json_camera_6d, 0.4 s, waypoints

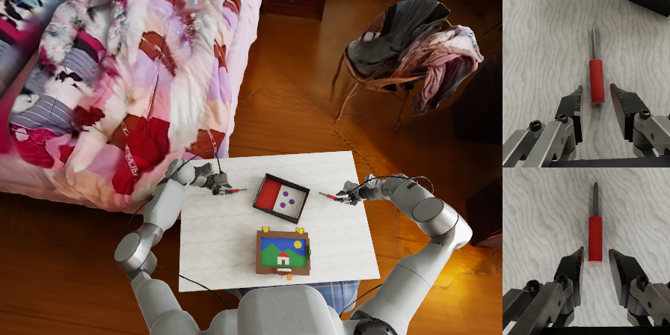R 375 131 1427, -50 20 84, 36 -84 41, 26. L -93 100 1443, 54 29 79, 17 88 -44, 25. Camera 1391, -1 -44 -90
{"right": {"position": [0.375, 0.131, 1.427], "rotation": [-0.789, -0.503, -0.351, 0.355, -0.841, 0.407], "gripper": 0.026}, "left": {"position": [-0.093, 0.100, 1.443], "rotation": [0.825, -0.367, -0.430, 0.166, 0.884, -0.437], "gripper": 0.025}}

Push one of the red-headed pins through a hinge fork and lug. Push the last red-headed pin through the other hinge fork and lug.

{"right": {"position": [0.370, 0.133, 1.436], "rotation": [-0.789, -0.504, -0.350, 0.358, -0.841, 0.405], "gripper": 0.026}, "left": {"position": [-0.089, 0.105, 1.453], "rotation": [0.827, -0.364, -0.428, 0.164, 0.885, -0.436], "gripper": 0.026}}
